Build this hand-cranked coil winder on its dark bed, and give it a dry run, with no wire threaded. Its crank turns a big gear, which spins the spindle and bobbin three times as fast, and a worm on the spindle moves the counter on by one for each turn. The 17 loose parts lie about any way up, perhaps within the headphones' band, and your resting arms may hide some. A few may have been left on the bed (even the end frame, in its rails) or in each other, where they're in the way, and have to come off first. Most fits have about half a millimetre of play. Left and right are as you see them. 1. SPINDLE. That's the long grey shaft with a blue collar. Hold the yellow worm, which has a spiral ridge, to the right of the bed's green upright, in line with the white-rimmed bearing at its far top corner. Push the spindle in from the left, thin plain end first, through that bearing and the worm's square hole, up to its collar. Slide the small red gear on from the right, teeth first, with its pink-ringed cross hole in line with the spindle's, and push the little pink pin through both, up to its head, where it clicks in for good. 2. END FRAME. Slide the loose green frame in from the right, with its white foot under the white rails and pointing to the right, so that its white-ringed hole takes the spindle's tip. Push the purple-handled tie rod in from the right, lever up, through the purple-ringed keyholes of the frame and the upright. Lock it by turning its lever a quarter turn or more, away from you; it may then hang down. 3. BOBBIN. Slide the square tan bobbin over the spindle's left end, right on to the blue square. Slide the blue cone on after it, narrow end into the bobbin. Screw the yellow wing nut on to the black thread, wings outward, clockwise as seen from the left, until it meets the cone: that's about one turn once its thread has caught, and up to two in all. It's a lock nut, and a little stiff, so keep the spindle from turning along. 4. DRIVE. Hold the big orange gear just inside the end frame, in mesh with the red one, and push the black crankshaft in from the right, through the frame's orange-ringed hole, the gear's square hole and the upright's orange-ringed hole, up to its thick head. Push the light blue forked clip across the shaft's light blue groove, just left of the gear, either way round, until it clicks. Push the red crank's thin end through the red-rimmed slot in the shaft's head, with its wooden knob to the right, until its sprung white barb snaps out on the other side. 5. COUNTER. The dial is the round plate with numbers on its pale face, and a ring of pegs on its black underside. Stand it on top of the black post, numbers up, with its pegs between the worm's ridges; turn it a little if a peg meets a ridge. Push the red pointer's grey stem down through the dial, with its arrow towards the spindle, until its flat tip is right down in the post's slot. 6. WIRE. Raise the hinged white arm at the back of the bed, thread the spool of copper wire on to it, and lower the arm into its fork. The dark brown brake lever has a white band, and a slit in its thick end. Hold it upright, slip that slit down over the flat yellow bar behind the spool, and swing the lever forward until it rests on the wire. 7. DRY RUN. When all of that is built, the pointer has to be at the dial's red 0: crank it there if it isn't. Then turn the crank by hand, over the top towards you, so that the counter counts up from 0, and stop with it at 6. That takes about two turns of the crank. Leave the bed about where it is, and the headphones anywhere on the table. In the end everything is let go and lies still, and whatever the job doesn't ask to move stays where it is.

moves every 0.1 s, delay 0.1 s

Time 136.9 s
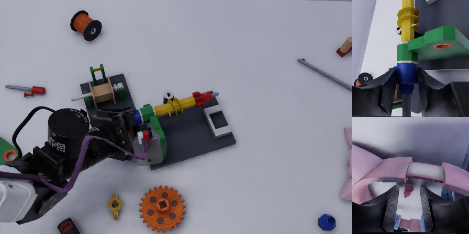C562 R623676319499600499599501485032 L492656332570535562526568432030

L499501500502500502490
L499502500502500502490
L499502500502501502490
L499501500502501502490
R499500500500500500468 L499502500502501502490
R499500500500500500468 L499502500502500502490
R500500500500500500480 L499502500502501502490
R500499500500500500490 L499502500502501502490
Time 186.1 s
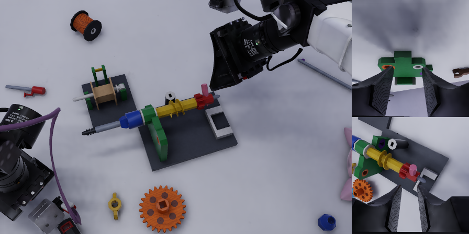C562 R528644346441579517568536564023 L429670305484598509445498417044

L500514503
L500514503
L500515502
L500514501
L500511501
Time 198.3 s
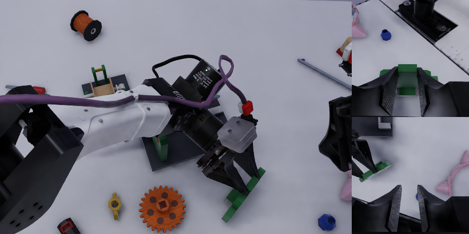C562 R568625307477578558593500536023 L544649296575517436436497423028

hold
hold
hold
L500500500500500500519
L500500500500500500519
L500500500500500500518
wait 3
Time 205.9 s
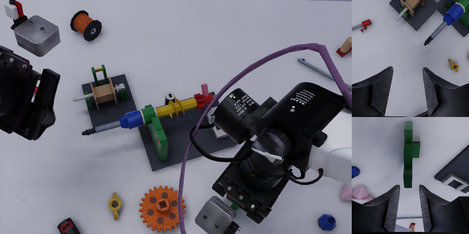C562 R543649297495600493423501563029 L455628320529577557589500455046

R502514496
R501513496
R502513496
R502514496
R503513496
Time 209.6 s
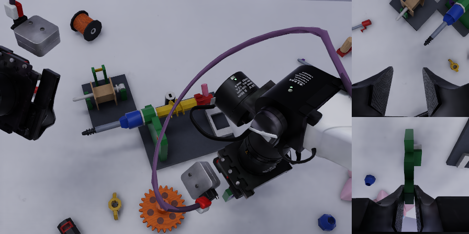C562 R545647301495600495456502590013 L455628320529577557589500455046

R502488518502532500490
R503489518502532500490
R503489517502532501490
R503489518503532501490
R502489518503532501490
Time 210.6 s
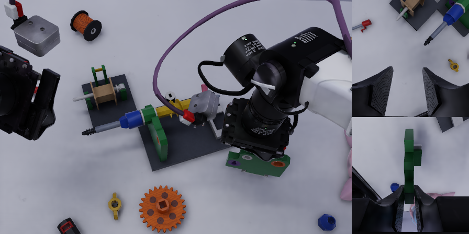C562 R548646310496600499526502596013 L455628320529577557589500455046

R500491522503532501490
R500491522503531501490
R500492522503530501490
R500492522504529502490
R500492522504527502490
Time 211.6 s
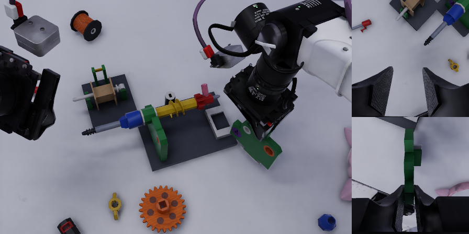C562 R548646321496600502578502562013 L455628320529577557589500455046

R497497534504524502490
R495499537504521502490
R493501539504517501490
R494499530504512501490
R495499527504509501490
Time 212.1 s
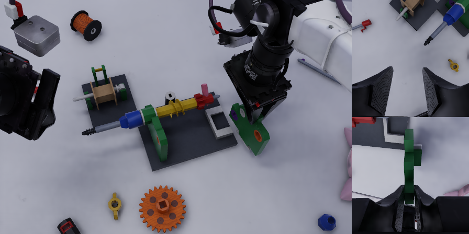C562 R546649331497600503591502542013 L455628320529577557589500455046

R496498524504507501490
R496497527505506501490
R498497523504505501490
R499497521504504501490
R499496520504504501490
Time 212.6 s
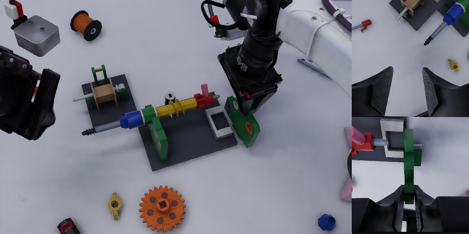C562 R544652336497600503593502537013 L455628320529577557589500455046

R499495520504504501490
R499496520504504501490
R499496519504504501490
R500496519504504501490
R500495517504503501490
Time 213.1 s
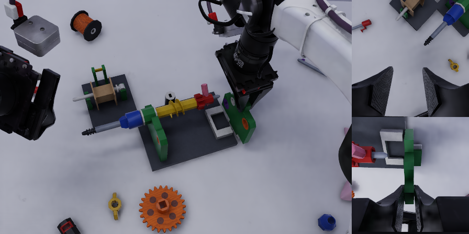C562 R543653339497600503593502535013 L455628320529577557589500455046

R501493515504503501490
R502492513504503501490
R502492512504502501490
R502492512504502501490
R502492512504502501490
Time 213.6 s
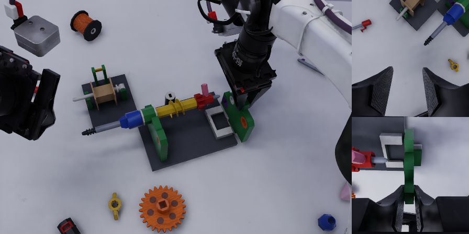C562 R543654340497600503594502535013 L455628320529577557589500455046

R502493511503502501490
R501496506
R500499502
R500501498
R500501498
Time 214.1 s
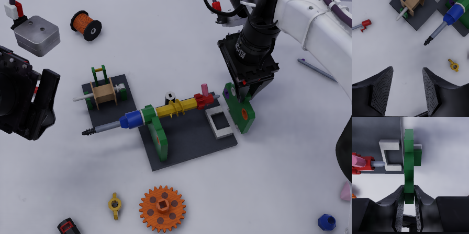C562 R544652343496600507594502533013 L455628320529577557589500455046

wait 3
R496499499501500499490
R494499499
R491499498
R490499498
R489499498
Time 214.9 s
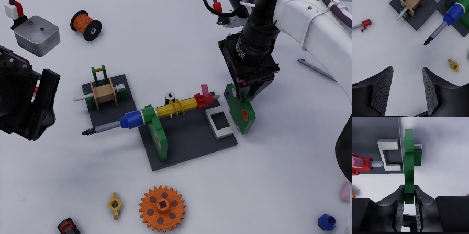C562 R544652343497600507595501531013 L455628320529577557589500455046

R491499499
R493499499
R495499499
R496499499
R496499500
R496499500
R497500500
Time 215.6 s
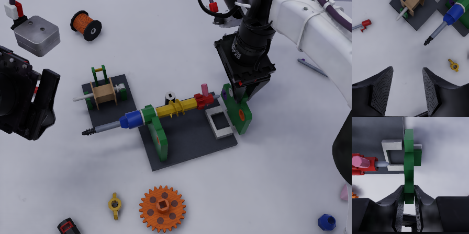C562 R542652343497600507595501531013 L455628320529577557589500455046

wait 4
R499502499
R497503499
R496503498
R495503498
R494503498
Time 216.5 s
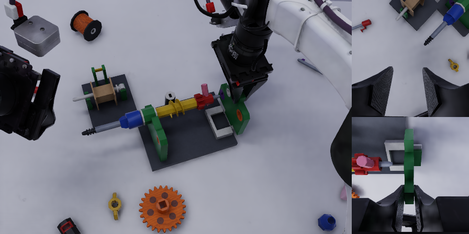C562 R541652343497600507595500532013 L455628320529577557589500455046

R494503498
R493502498
R492502498
R491501498
R490501498500501501490
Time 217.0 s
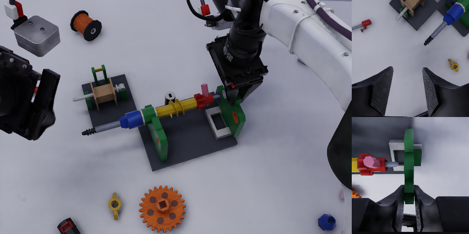C562 R539652342498600507595500532013 L455628320529577557589500455046

R489501497
R489501497499500503490
R489501497499500503490
R488501497499500504490
R486500497499500504490
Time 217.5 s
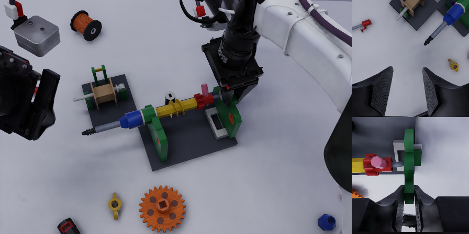C562 R537652341498600508595499532013 L455628320529577557589500455046

R485500496499500504490
R485501496499500504490
R486501496499500503490
R487500497499500503490
R487501497499501503490
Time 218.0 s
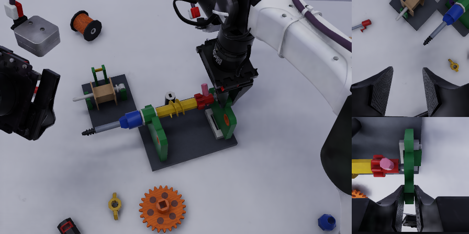C562 R534652340498600508595499532013 L455628320529577557589500455046

R489501498499501503490
R491501498499500503490
R493501499499500503490
R494500499499500503490
R494500499499500503490
R494501499499500503490
R494500499499500503490
R494501499500500503490
R494500499500500503490
R494501499500500503490
R494501499
R495500499
R495500499
R495501499
R495501499
R495501499
R500500500500500500490
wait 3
R500500500500500500514
R500500500500500500513
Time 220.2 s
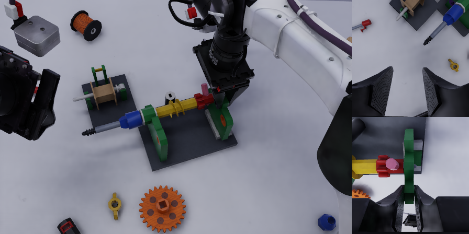C562 R533652340498600507595499532013 L455628320529577557589500455046

R500500500500500500512
R506500501501500497500
R506500501501500497500
R506500501501500497500
R506500501501500497500
R506500501501500497500
R506500501501500497500
R506500501501500497500
R506499500
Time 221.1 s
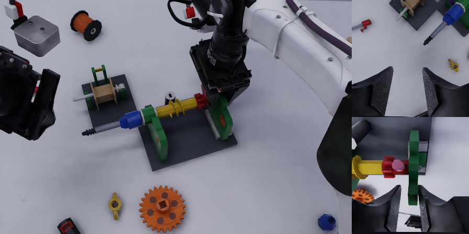C562 R531652340495600507595503532025 L455628320529577557589500455046

R505499500
R505499499
R504499499
R504499499
R503498499
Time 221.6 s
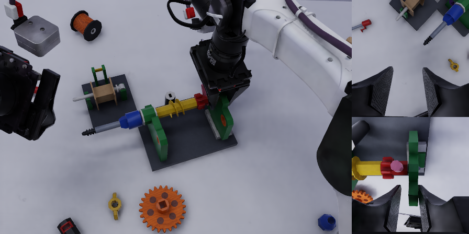C562 R531653340496600508595501532025 L455628320529577557589500455046

R503498499
R502499498
R502499498
R501499499
hold
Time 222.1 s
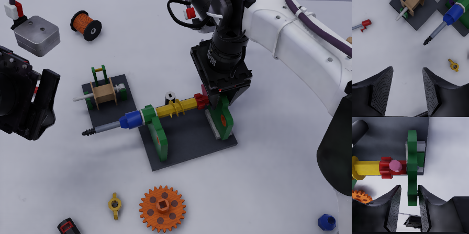C562 R532653340497600507595501532025 L455628320529577557589500455046

hold
hold
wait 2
R501484499
R501469498
R511464505500498501500
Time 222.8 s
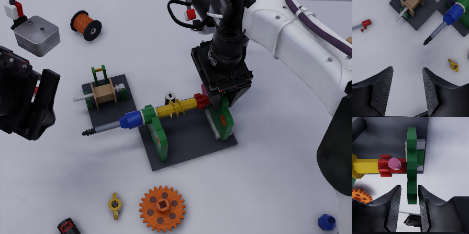C562 R532652339498600506595500532025 L455628320529577557589500455046

R519465513501496502500
R527483514498494501531
R532497515496493500531
R533507517496492500522
R530513519496491501500
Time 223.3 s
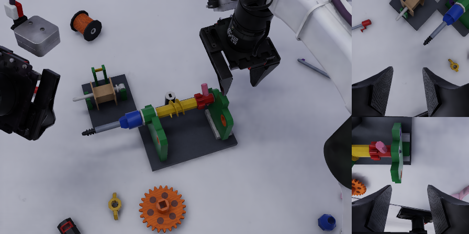C562 R540641343497600509594500535055 L455628320529577557589500455046

R531517521496490502500
R535519523497489503500
R537518525498489504500
R538518524499488505500
R537520525499488505500
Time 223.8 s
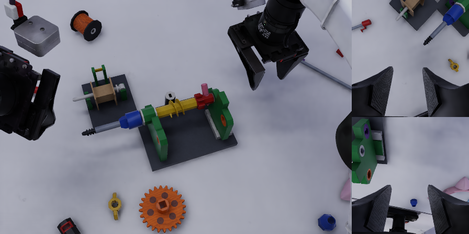C562 R555644348497600505590501543056 L455628320529577557589500455046

R537521525500487505500
R524519520500489505500
R525518520501489505500
R527517520501489506500
R534519521501489506500
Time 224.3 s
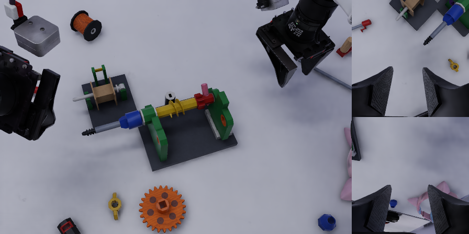C562 R569647353495600504585503552056 L455628320529577557589500455046

R529518519501492505500
R530518518502491505500
R529516518503490506500
R534518518503489507500
R527518516502491506500
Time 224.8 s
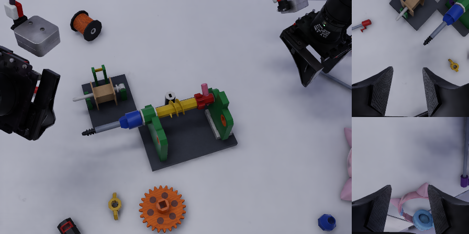C562 R582651356492600503580505559056 L455628320529577557589500455046

R532519515503491506500
R532518515504490506500
R537518515505489506500
R528517513503492506500
R531520511503492506500
